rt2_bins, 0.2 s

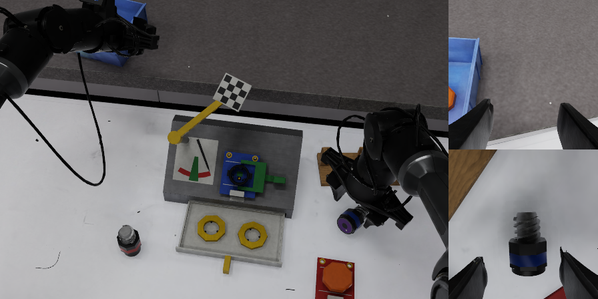R 434 -189 59, 7 -2 -100, -63 -78 -3, 56. L 608 207 220, 78 -24 -58, -24 -97 8, 50. Camera 18 -46 758, 57 10 -81, 18 -98 0

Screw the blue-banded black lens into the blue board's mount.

0 130 126 121 127 128 128 111 128 128 128 128 128 128 127
